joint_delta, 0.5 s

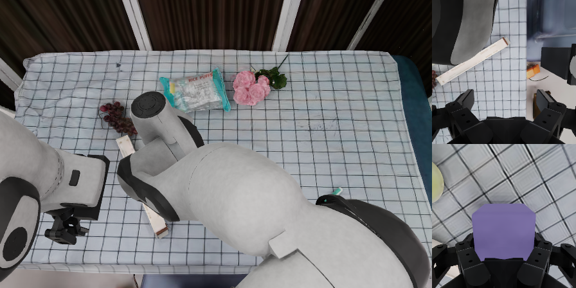R joints 32 36 5 -105 -4 140 24, 516 135 57, -2 0 -100, -51 -86 1, 65. L joints -1 -40 -1 -153 0 113 44, 335 238 321, 0 1 -100, -100 2 0, 85. Camera 226 -17 881, 40 3 -92, 4 -100 -2

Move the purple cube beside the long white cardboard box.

R501522498512499517502460
